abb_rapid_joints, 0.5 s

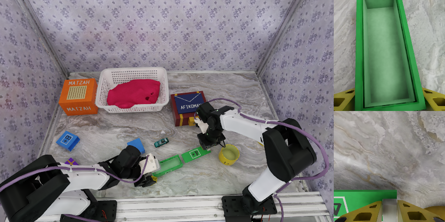R joints 27 95 56 -50 -1 4, 245 -177 44, 1 1 -100, 38 -93 -1, 13. L joints -49 77 12 16 20 20, 141 68 17, 17 -68 -71, -97 -25 0, 51. Camera -122 35 848, 57 -4 -82, -4 -100 2
T_ROB_R: MoveAbsJ [27.4,95.1,56.2,-49.8,-0.6,4.4], vmax, fine, tool0;
T_ROB_R: g_MoveTo 13.1;
T_ROB_L: MoveAbsJ [-49.4,76.8,11.8,16.4,19.6,20.2], vmax, fine, tool0;
T_ROB_L: g_MoveTo 50.6;

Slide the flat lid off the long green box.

T_ROB_R: MoveAbsJ [27.4,94.6,55.4,-50.3,-0.8,6.0], vmax, fine, tool0;
T_ROB_R: g_MoveTo 0.0;
T_ROB_L: MoveAbsJ [-49.0,77.0,12.1,16.3,20.0,20.4], vmax, fine, tool0;
T_ROB_L: g_MoveTo 42.6;
